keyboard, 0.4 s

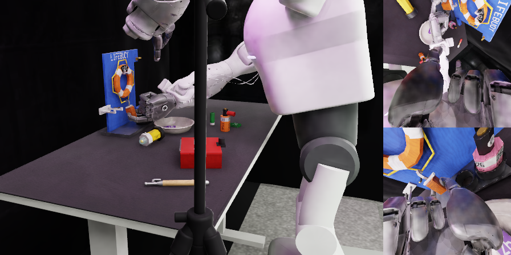R -222 322 1280, -95 10 31, 31 1 95, 22, tips -49 -80 194, -46 -112 195, -28 -78 95, -8 -81 90, 11 -88 80. L -113 93 1185, -30 78 55, 14 -54 83, 54, tips -55 68 192, -54 133 193, -28 84 91, -7 86 85, 10 93 75. Camera 391, 0 28 96, 100 0 0

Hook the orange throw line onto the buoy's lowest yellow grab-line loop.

R> a1 w1 e1 x22 L> z3
